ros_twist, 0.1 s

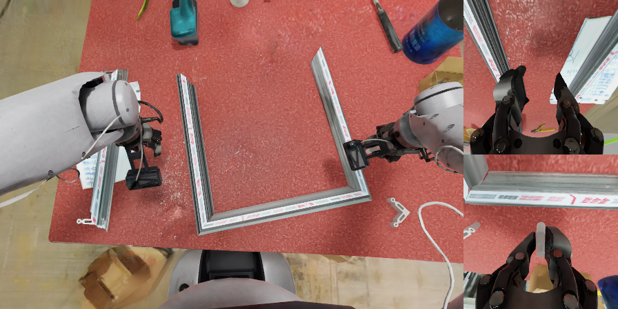R 393 -387 66, 0 0 -100, 98 20 0, 13. L 412 205 108, 0 1 -100, -13 99 1, 38. Camera 234 -2 753, 22 -1 -97, -4 -100 0

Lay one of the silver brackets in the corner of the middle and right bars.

right_twist: {linear: {x: -0.080, y: 0.106, z: 0.004}, angular: {x: 0.01, y: -0.02, z: -0.09}}
right_gripper: {position: 0.000}
left_twist: {linear: {x: -0.021, y: 0.119, z: 0.022}, angular: {x: 0.00, y: 0.00, z: 0.00}}
left_gripper: {position: 0.038}
